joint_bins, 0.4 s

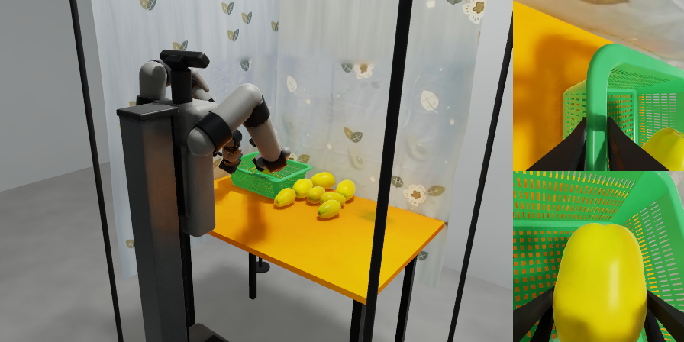R joints -30 -6 -43 -69 -18 28 -31, 580 167 103, 45 60 -66, 89 -26 37, 67. L joints -83 23 -117 -87 -114 -56 -35, 460 249 104, 63 48 -62, 71 -3 70, 16. Camera -812 -937 720, 72 60 -34, 64 -77 0

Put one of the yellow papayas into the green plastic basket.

135 102 140 170 108 102 139 174 128 128 128 128 128 128 128 26
